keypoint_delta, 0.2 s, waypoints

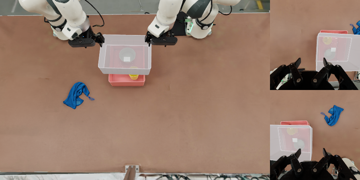R -252 802 534, 8 100 1, -100 8 0, 89. L 111 800 535, -8 100 0, -100 -8 -1, 89. Camera 1081, -2 95 32, 100 2 0

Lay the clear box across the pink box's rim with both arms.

R498501505500500498500500497 L499498503502499502493500499
